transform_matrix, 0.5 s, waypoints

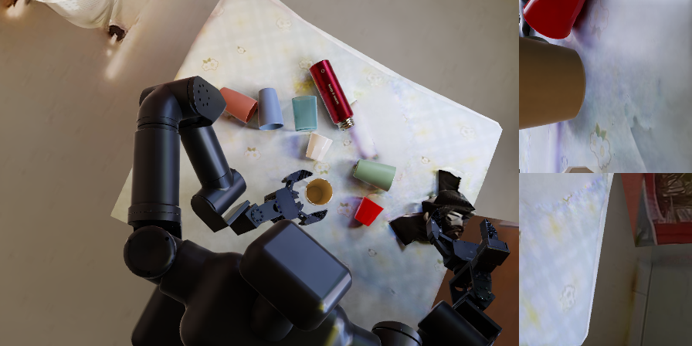R 367 -335 210, 78 22 -59, 25 -97 -3, 82. L 261 -27 109, 59 -56 -58, 67 75 -4, 63. Camera 160 101 1366, 6 3 -100, 45 -89 0
right matrix: 0.577 0.254 0.776 0.367 0.130 -0.967 0.219 -0.335 0.806 -0.025 -0.591 0.210; gripper: 0.082
left matrix: -0.452 0.666 0.594 0.261 0.359 0.745 -0.562 -0.027 -0.817 -0.040 -0.576 0.109; gripper: 0.063

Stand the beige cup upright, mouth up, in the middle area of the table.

left matrix: -0.415 0.680 0.604 0.257 0.368 0.733 -0.572 -0.028 -0.832 -0.015 -0.555 0.081; gripper: 0.022
